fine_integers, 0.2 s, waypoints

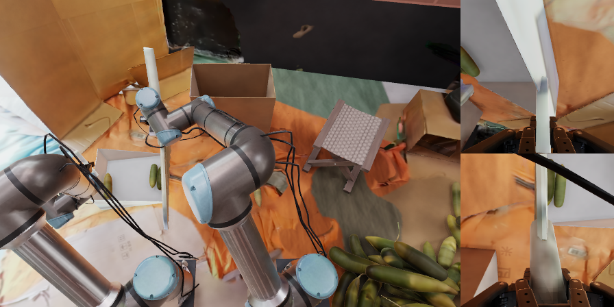R 612 314 286, 35 13 -93, -7 99 11, 42. L 488 643 169, 74 -24 -63, 16 97 -17, 19. Camera -105 2 1239, 51 1 -86, -1 -100 -2
61158,31414,28581,-638,27715,1717,4172,48764,64299,16877,928,22644,-2863,1912

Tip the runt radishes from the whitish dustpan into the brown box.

61336,29291,29781,-628,27709,1727,129,48693,65231,16775,650,22484,-3484,25
